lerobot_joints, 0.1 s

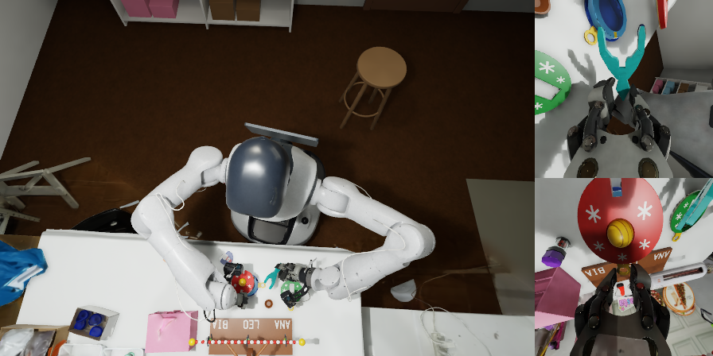R joints -138 74 148 -88 -113 -40 -49, 431 -2 125, 5 25 -97, -16 96 24, 23. L joints -64 -40 82 -127 -54 -25 -22, 281 116 90, -1 -77 -64, -39 -58 71, 22. Camera 328 77 1340, -31 -8 -95, -25 97 0
{"right_j1.pos": -137.9, "right_j2.pos": 73.8, "right_j3.pos": 147.8, "right_j4.pos": -88.2, "right_j5.pos": -112.8, "right_j6.pos": -39.9, "right_j7.pos": -48.8, "right_grip.pos": 19, "left_j1.pos": -63.9, "left_j2.pos": -40.4, "left_j3.pos": 81.8, "left_j4.pos": -126.7, "left_j5.pos": -53.7, "left_j6.pos": -24.6, "left_j7.pos": -22.4, "left_grip.pos": 18}

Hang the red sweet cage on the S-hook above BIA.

{"right_j1.pos": -138.1, "right_j2.pos": 72.0, "right_j3.pos": 147.7, "right_j4.pos": -87.0, "right_j5.pos": -110.3, "right_j6.pos": -43.0, "right_j7.pos": -47.0, "right_grip.pos": 0, "left_j1.pos": -59.8, "left_j2.pos": -39.5, "left_j3.pos": 79.3, "left_j4.pos": -129.8, "left_j5.pos": -56.2, "left_j6.pos": -23.7, "left_j7.pos": -17.1, "left_grip.pos": 0}
